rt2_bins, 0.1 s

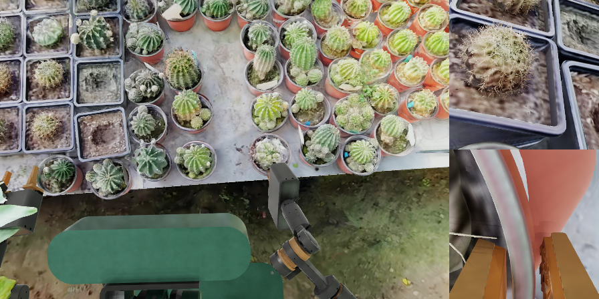R 344 -187 111, 60 15 -79, -80 0 -60, 9. L 345 424 241, 92 -1 -38, 10 -95 28, 72. Camera 222 -56 1101, 19 -1 -98, -2 -100 0

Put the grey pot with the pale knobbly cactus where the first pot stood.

0 128 126 124 128 128 128 255 128 128 128 128 128 128 0
